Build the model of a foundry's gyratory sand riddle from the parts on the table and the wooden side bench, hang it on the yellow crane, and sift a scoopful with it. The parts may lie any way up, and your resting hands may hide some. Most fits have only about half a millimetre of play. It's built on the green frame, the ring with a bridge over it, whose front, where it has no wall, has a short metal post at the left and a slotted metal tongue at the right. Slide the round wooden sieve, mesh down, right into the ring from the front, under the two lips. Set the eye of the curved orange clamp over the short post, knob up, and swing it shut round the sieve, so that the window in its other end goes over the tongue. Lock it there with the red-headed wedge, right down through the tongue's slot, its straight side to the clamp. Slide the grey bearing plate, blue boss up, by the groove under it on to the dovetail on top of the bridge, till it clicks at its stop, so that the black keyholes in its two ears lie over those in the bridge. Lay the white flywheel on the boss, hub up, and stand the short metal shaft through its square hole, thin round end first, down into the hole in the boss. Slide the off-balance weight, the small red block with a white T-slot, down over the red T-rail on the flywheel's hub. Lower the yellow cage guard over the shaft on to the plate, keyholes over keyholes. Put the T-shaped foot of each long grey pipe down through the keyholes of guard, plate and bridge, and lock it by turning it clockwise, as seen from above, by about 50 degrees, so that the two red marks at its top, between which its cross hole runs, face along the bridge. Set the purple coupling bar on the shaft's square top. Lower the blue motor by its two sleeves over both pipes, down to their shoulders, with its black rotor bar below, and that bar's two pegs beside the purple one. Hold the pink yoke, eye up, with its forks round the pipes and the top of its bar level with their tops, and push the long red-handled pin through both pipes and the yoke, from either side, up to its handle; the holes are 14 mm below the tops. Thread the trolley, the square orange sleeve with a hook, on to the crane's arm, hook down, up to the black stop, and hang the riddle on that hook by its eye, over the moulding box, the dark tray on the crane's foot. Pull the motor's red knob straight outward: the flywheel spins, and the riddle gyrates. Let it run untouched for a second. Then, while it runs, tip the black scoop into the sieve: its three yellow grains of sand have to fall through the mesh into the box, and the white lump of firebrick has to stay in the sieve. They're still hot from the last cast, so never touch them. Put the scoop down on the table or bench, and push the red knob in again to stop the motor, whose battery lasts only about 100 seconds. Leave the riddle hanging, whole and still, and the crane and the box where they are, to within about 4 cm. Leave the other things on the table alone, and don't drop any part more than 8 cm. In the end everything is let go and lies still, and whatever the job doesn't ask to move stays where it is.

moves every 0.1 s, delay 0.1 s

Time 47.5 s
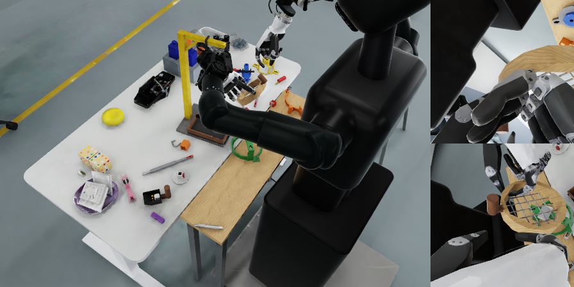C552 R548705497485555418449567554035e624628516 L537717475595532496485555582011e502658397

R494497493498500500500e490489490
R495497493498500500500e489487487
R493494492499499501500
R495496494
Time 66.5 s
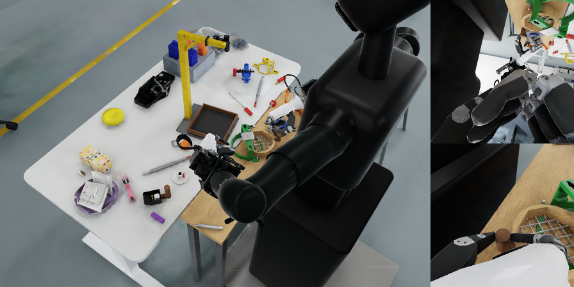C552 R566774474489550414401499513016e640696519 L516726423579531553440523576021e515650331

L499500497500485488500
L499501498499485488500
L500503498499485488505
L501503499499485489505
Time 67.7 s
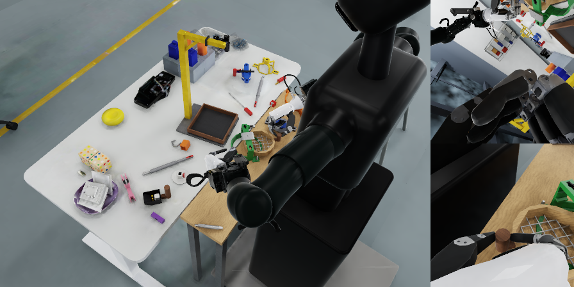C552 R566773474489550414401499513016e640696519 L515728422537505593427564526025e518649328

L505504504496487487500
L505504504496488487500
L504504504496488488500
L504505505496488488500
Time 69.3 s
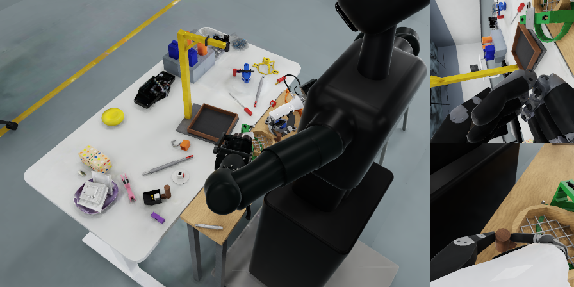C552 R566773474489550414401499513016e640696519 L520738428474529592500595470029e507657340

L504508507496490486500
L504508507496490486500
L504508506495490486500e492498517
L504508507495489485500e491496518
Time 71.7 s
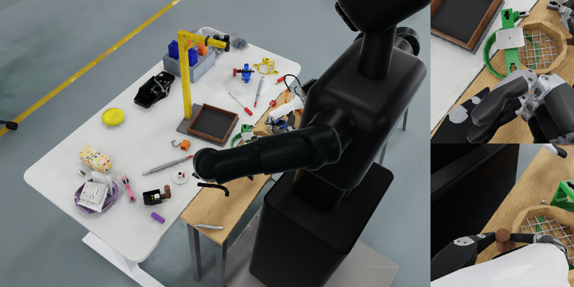C552 R566773474489550414401499513017e640696519 L534763447487583554599512506031e499677370

L506506507500497496500
L505504506500498496500
L505504506500498496500e504513497
L505504505500498497500e505514496
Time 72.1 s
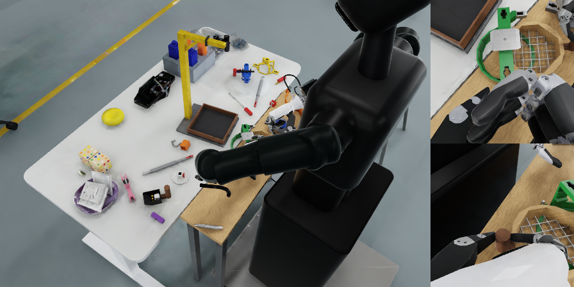C552 R566773474489550414401499513017e640696519 L536765449489584553599506510031e500681372

L505505504500498497500
L504504504500499497500
L503501503
L502499502
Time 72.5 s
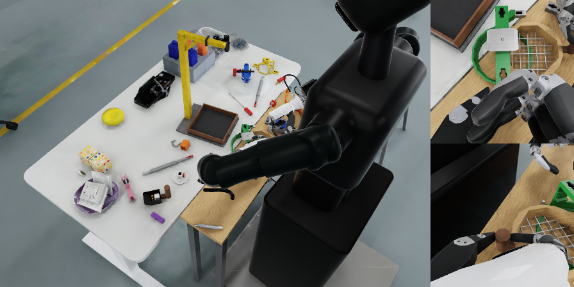C552 R566773474489550414401499513017e640696519 L537767450491585552599503512031e502685371

L502499501
L502499501
L502499501
L501499501
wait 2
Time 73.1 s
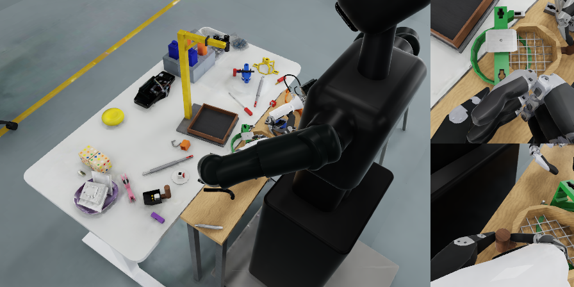C552 R566773474489550414401499513017e640696519 L537767450491585552599502512031e502686372

hold
L500504502499499499500
L500509505498498498500
L500511505498499498500
L500510504
L499508503499499499500
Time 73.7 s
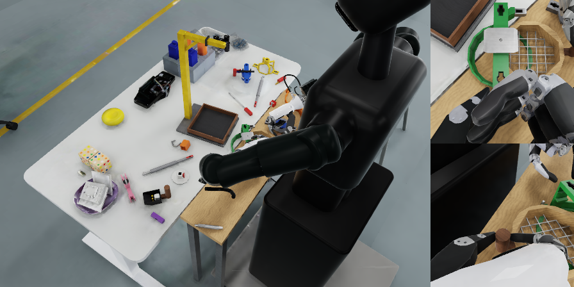C552 R566773474489550414401499513017e640696519 L537770452493586551599500514031e503688374

L500507503e505509499
L500506503e505510498
L500507503
L499506502
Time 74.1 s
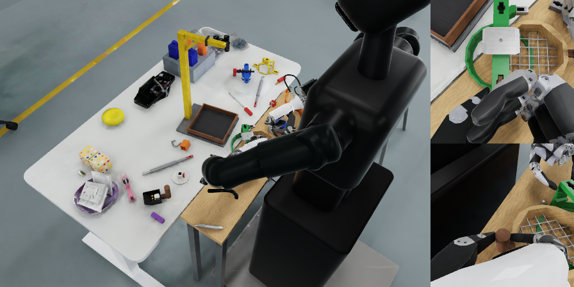C552 R566773474489550414401499513017e640696519 L537773454493586550599500515031e504691374

L500503501499500500466
L500501500499500500466
L500500500500501501483
L500500499500501501483
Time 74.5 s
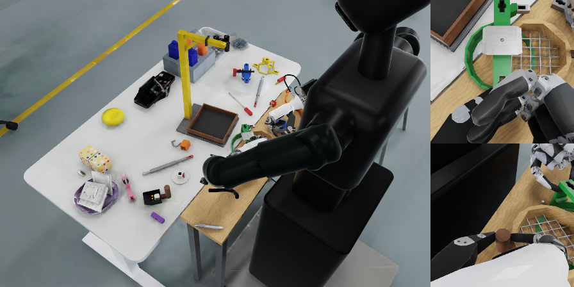C552 R566773474489550414401499513017e640696519 L537774454493587550599500515021e505692375

L500500499500500500483
L500501500
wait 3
R498501500
R497502500499499501490
R496502500
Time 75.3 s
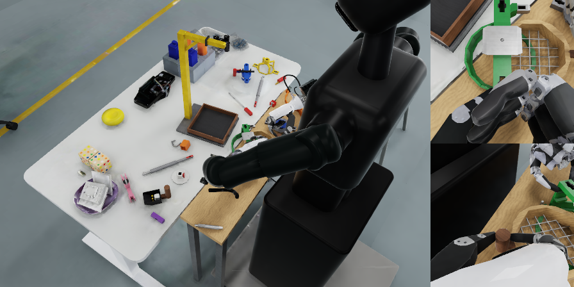C552 R566774473489549414401499512016e639697519 L537774454493586550599500515021e505692375

R496502500
R496501500500500501490
R496502501
R497501501
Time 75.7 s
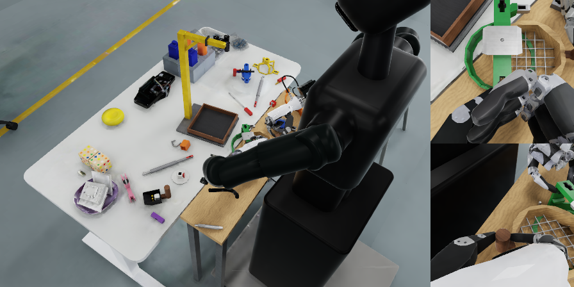C552 R564774473489549413401498512016e638698518 L537774454493586550599500515021e505692375

hold
hold
hold
R498501501
R496501500
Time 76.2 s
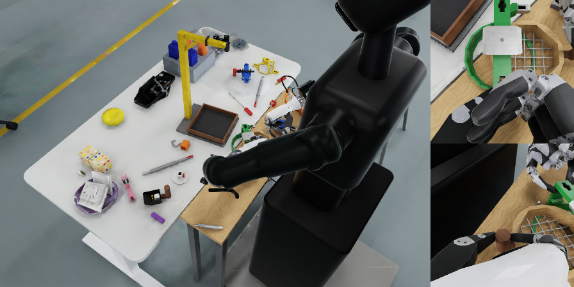C552 R564774473489549413401497512017e638698518 L537774454493586550599500515021e505692375

R495500500
R495500500
R496500501
R496500501
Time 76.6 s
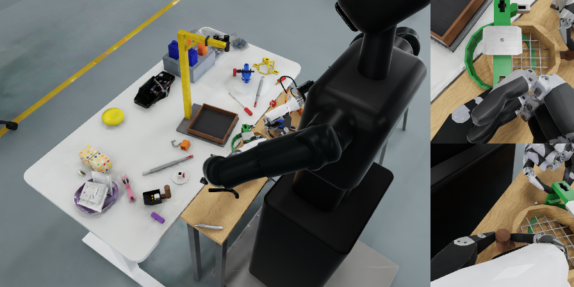C552 R562774473489549413401498512017e637699518 L537774454493586550599500515021e505692375

R495500501
R494500501
R494500500
R496500500
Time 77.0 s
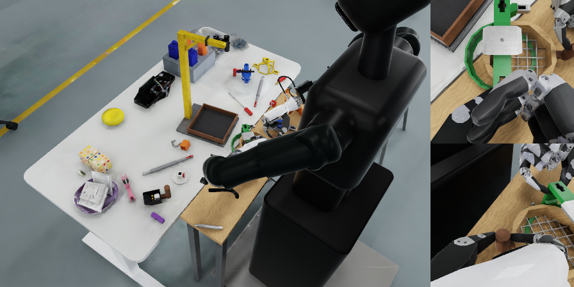C552 R561774473489549413401498512017e636699517 L537774454493586550599500515021e505692375

R496500501
R495500501e501504497
R495500500e500505497
R497501498
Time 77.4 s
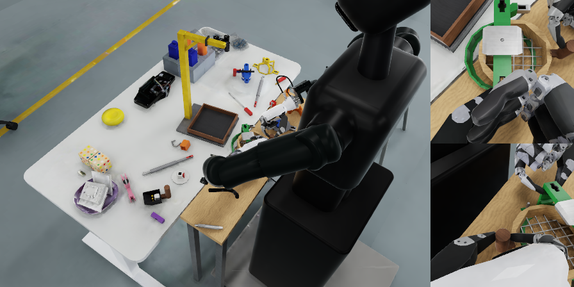C552 R559774473489549414401497512017e635700517 L537774454493586550599500515021e505692375

R497501499
R496500500
R496500500
R495500500
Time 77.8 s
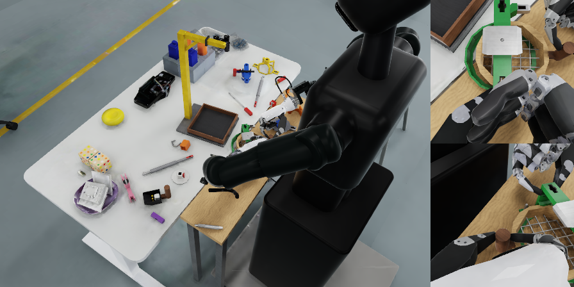C552 R558775472488549413401497512017e635701516 L537774454493586550599500515021e505692375

R495500500
R496500501
R496501501
R495501501
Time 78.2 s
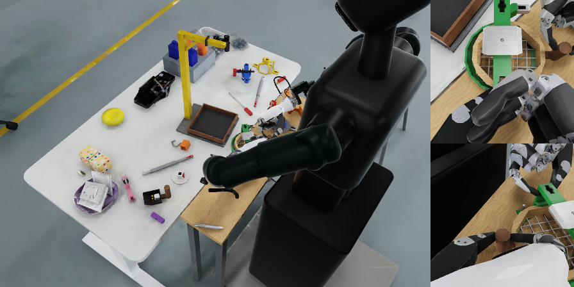C552 R556775472489549413401497512017e634701516 L537774454493586550599500515021e505692375

R494500500
R495500500
R496500501
R496500501
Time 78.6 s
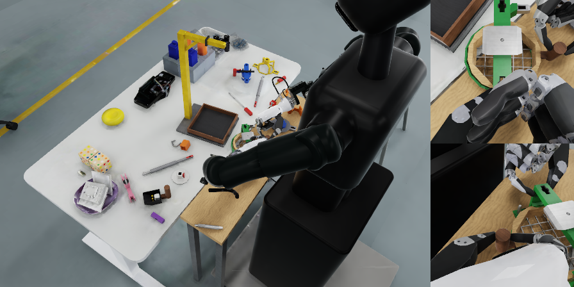C552 R555775472489549413401497512017e632701516 L537774454493586550599500515021e505692375

R495500500
R494500500
R500500500
R500500500
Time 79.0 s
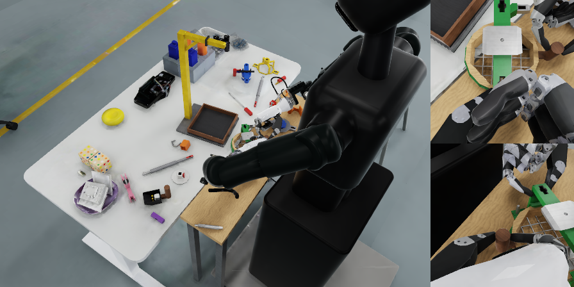C552 R554775472489549413401498511017e632701515 L537774454493586550599500515021e505692375

hold
hold
hold
R500500500500500500516
R500500500500500500516
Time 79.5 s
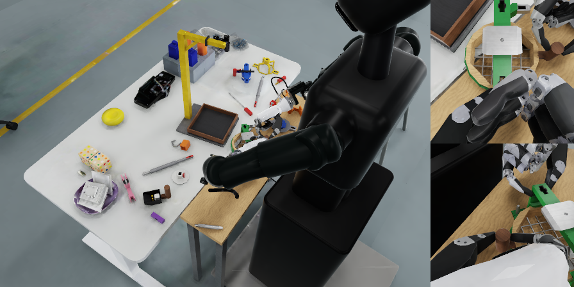C552 R554775472489549413401498512017e632701515 L537774454493586550599500515021e505692375

R500500500500500500512
hold
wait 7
L501500499500501500519
L501500499500501500519
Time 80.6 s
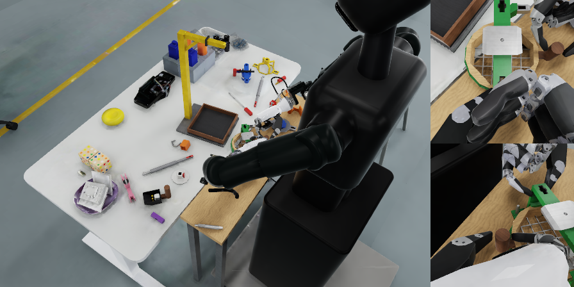C552 R554775472489549413401498512023e632701515 L537774454493586550599500515021e505692375

L501500500500500500515
L500497503501499499505
L501497502
L501498501
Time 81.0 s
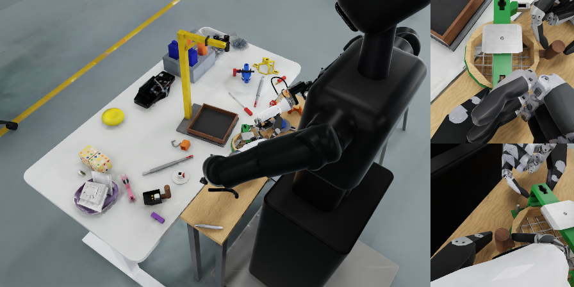C552 R554775472489549413401498512023e632701515 L537774454493587550599500514031e505692375

hold
L501491495
L501482490
L499479488
